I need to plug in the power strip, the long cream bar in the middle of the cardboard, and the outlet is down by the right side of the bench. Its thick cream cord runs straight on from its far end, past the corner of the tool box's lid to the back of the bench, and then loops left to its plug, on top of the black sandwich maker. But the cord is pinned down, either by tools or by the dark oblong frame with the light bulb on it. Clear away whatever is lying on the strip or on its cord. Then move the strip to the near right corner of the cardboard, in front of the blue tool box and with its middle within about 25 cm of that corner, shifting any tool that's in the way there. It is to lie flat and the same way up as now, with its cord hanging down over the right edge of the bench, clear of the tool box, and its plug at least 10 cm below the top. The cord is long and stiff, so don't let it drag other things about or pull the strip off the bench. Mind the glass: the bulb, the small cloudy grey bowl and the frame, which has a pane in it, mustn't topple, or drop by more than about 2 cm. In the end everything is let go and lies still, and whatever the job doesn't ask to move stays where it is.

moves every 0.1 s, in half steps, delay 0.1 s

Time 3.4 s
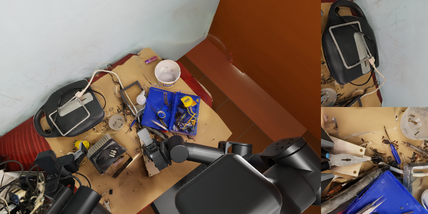C572 R481748280476590537584500555042e577691256 L403691272474556578595502530107e470690182

R501500498500500500460
R500486500
R500472500
R499448502e502498520
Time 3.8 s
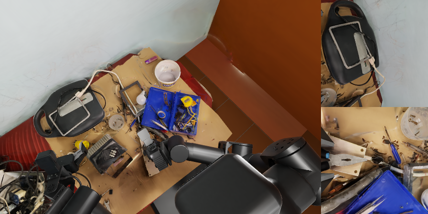C572 R481746280476590537584500555042e577691256 L403691272474556578595502530107e470690182

R497432500e499498523
R495442506
R495462503
R497482503
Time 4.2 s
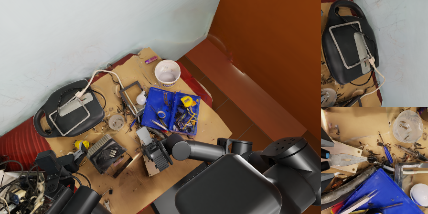C572 R481736280476590537584500555042e577691259 L403691272474556578595502530107e470690182

R495490503e498498512
R497494503e500498513
R499498504
hold
